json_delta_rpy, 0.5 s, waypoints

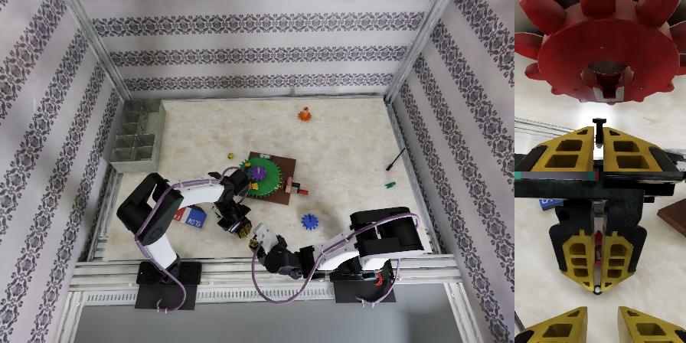R 93 29 50, 61 64 -47, 72 -69 0, 19. L 121 64 26, -40 -39 -83, 71 -70 -1, 4. Camera -177 22 957, 50 0 -87, -2 -100 -1

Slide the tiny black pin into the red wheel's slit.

{"right": {"position": {"x": 0.5, "y": -0.1, "z": 0.2}, "rotation": {"roll": -0.1, "pitch": -0.1, "yaw": -0.1}, "grip": 0.19}, "left": {"position": {"x": 5.2, "y": -1.3, "z": -5.2}, "rotation": {"roll": -1.6, "pitch": -0.5, "yaw": 0.0}, "grip": 0.00}}
